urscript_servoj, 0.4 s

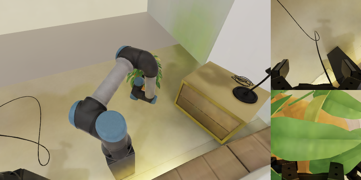R joints -230 -8 90 -217 -81 82, 601 -691 186, 58 -44 -69, -54 43 -73, 35. L joints -203 -117 116 -90 -91 18, 332 250 751, 1 -2 -100, -66 -75 1, 85. Camera -279 -233 1152, 62 -26 -74, -39 -92 0
servoj([-4.0126, -0.1447, 1.5644, -3.7875, -1.4116, 1.4314]) # right
rq_move(149) # right
servoj([-3.5483, -2.0410, 2.0196, -1.5703, -1.5876, 0.3172]) # left
rq_move(0) # left

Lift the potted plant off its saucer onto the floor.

servoj([-3.9880, -0.1988, 1.6835, -3.8644, -1.3915, 1.4040]) # right
rq_move(255) # right
